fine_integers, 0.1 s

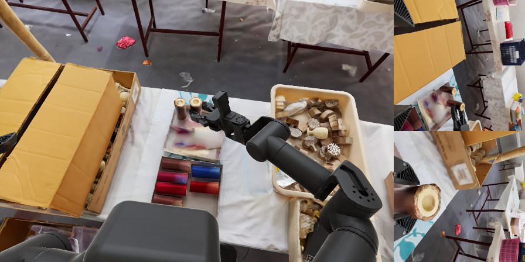R 580 50 145, 47 75 -46, 83 -55 -5, 44. L 266 435 446, 75 -32 -58, -39 -92 1, 108. Camera 99 -52 923, 44 9 -89, 20 -98 0
58017,5015,14531,-20477,-10658,-12118,4363,26574,43471,44556,25899,-5137,13259,10800

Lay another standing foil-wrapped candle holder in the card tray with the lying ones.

54655,4135,16547,-21022,-9622,-11706,2642,26574,43471,44556,25899,-5137,13259,10800
